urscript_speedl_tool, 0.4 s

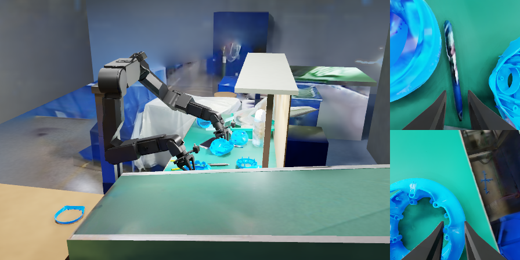R -15 764 1504, 52 83 -23, -43 1 -90, 27. L 190 797 1960, 38 87 -30, -43 -13 -90, 29. Camera 818, 0 34 94, 100 0 0

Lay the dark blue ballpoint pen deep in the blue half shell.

speedl(in_tool([-0.007, 0.003, 0.010, 0.02, 0.03, 0.02]), a=5) # right
rq_move(255) # right
speedl(in_tool([-0.002, -0.005, 0.001, 0.01, -0.01, 0.00]), a=5) # left
rq_move(179) # left
